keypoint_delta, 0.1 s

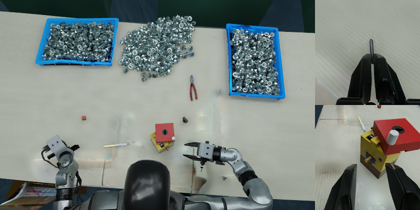R 120 1030 156, -90 39 19, 18 -5 98, 33. L -395 1122 202, -46 61 64, 82 2 57, 4. Camera 1158, 1 95 31, 100 -1 0

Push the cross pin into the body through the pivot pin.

R460517485508512466492507477 L527492474553490527555492542
